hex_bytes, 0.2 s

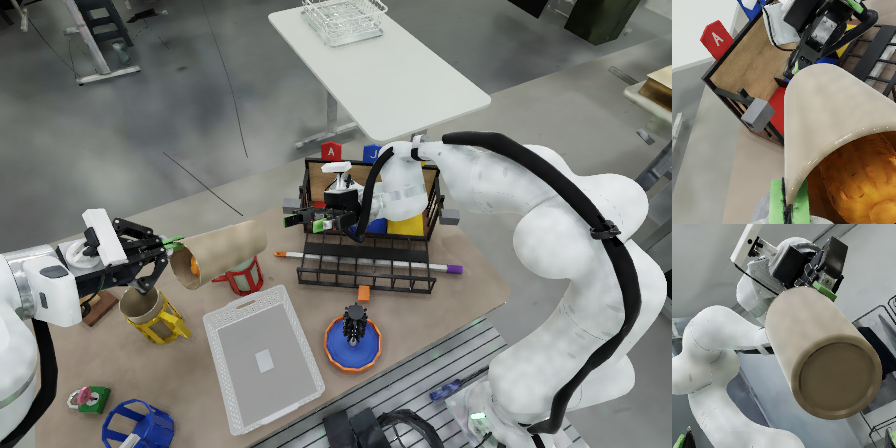R -79 617 456, -70 -41 -58, -71 49 50, 83. L -270 524 348, 62 47 63, 51 37 -78, 4. Camera 943, 0 80 60, 100 0 0

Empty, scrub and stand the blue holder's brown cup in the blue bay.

80080080080080080000082283787282C8B585BFF9
